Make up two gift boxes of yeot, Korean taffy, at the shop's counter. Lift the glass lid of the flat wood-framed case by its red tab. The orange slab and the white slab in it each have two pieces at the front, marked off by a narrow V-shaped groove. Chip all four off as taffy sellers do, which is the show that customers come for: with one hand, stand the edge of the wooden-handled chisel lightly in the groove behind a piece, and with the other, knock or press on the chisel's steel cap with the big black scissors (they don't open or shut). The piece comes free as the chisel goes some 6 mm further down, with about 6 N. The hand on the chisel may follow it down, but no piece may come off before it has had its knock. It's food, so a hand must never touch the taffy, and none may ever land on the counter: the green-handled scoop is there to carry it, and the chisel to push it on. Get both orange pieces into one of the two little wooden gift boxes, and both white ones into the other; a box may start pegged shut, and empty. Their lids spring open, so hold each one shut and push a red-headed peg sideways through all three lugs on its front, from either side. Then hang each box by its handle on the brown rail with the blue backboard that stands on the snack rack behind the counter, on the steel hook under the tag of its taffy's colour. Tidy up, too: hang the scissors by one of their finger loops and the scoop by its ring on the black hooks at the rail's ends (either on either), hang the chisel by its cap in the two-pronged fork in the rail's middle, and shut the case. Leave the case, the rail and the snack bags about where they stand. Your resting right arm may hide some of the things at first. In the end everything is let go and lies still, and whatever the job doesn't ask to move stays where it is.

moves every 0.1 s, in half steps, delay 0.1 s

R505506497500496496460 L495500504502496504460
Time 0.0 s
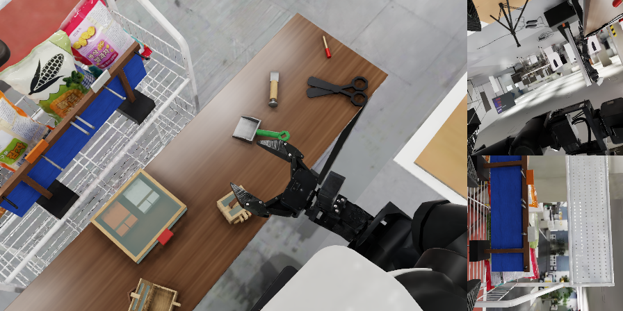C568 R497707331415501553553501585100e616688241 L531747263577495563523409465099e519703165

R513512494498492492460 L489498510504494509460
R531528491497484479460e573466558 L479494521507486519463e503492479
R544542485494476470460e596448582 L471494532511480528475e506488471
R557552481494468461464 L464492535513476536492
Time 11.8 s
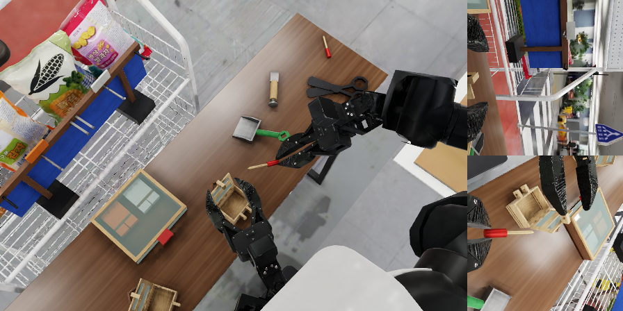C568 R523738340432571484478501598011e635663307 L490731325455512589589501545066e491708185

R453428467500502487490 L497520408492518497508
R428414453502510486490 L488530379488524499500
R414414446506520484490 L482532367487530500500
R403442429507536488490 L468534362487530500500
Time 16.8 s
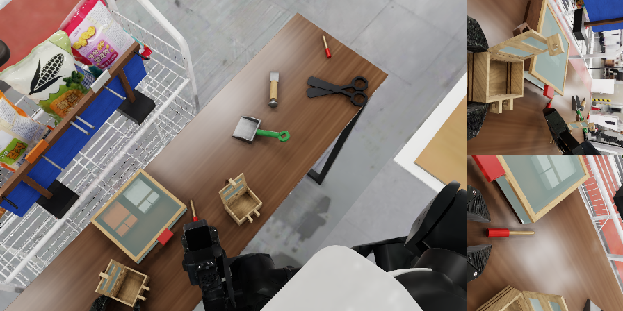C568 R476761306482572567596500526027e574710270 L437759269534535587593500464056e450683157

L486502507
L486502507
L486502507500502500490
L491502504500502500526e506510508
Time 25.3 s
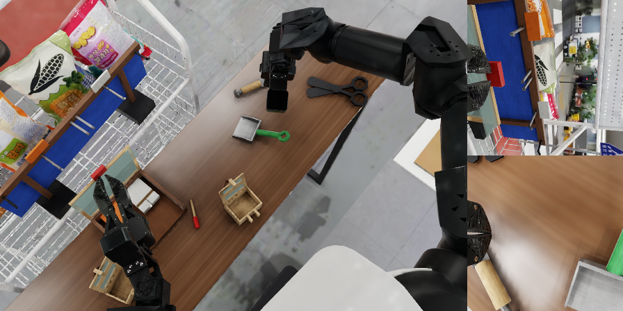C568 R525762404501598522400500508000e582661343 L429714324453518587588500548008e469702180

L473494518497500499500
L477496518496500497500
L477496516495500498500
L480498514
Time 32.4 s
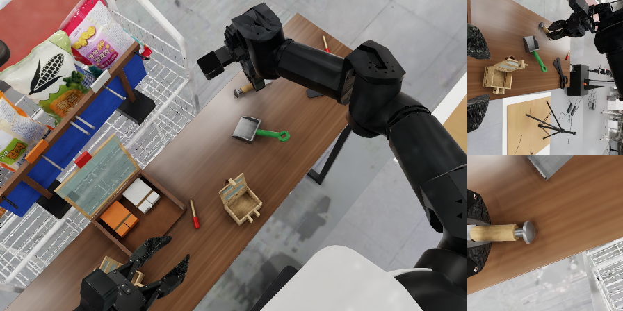C568 R512761404511599505452500588019e557668339 L472711287558547566575501434043e442674158

R504502500
R504502500
R504502500
R504502500
R505502502
R505502502
R506488499 L499500503500508500500
R506474499 L498500505498518501500
R503444488499498503490 L489498514500528500500
R497420475494496505490 L487494520500538500500
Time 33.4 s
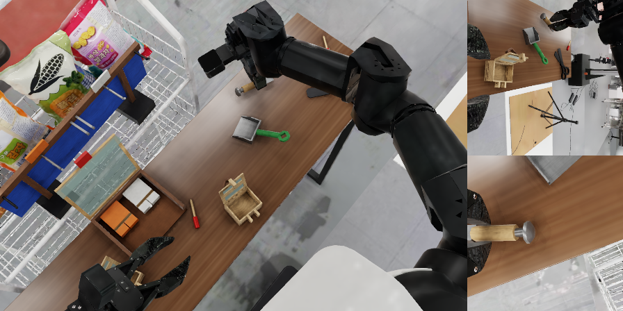C568 R513758403511599505452501588019e561667340 L473711287565547560568500426043e441675162

R482410449484492512490 L485498520501528502500
R469410424476488519490 L489494519503518501500
R464414404471486523490 L495496507500508500500
R463420393468486525490 L495498507
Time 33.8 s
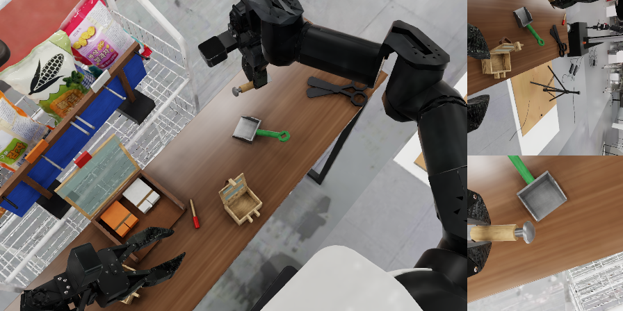C568 R510740391502600491447509584019e573662343 L472711289575547547553500415043e439677173

R460428386465486528490 L497498504
R460434386466486530490
R462442381464486531490 L496498502
R462448376465486533490 L496498502
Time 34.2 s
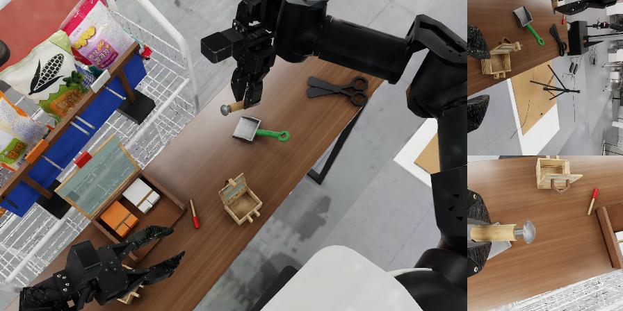C568 R502726367485592465437518575019e583661343 L472711289575547546553500415043e439677174

R462458376466486535490e540502491 L496498502
R461464374464486535490e535508490 L496498502
R462478372464488535490 L496498502
R463488369465490537490
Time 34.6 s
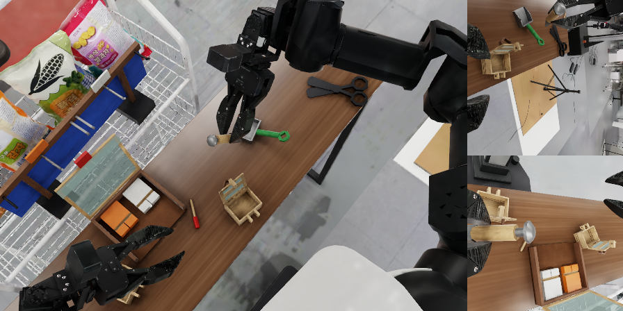C568 R493717341467574441425518564019e590663341 L471711289575547546553500415043e439677174

R465498368464490540490
R464504366465492542490
R465518373466494539490
R467524378468494535490e493588439
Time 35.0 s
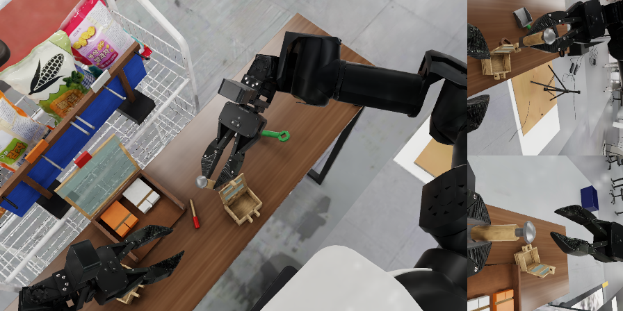C568 R485716315454545423417510555019e593673335 L471711289575547547553500415043e439677174

R472528402474498528490
R477524422478500524490
R484516454486500516490
R491512469489500510490
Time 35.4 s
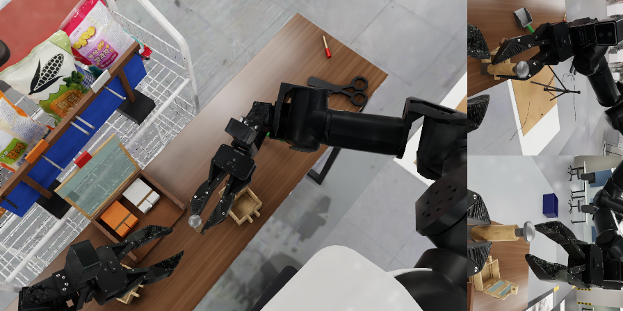C568 R479721296450521416415502552019e591687325 L471711289575547547553500415043e439677174

R497508488
R500504496
hold
hold
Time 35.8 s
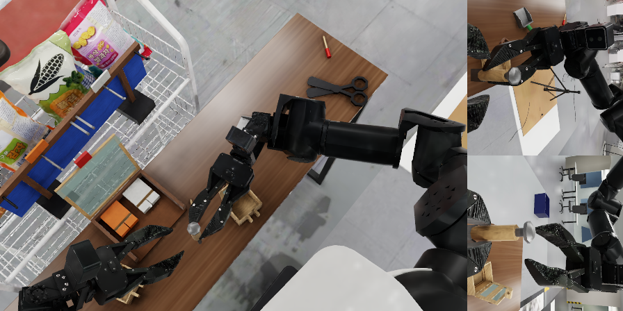C568 R478722293449517416415501552019e590689322 L471711289575547547553500415043e439677174

hold
L508508507
L518514514
L526520516501500497500
L525520515
L523520511
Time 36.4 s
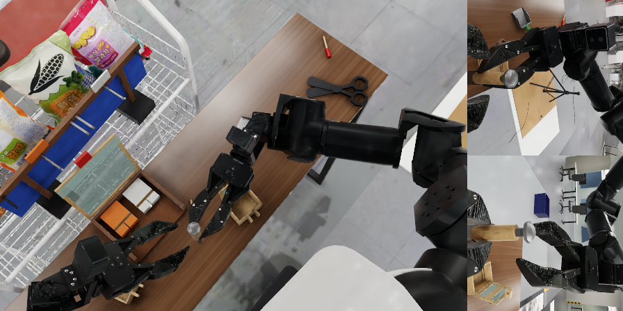C568 R478722293449517416415501552019e590689322 L474713292575546547553500415043e440678176

L520514508
L515512508
L512512505
L512510505
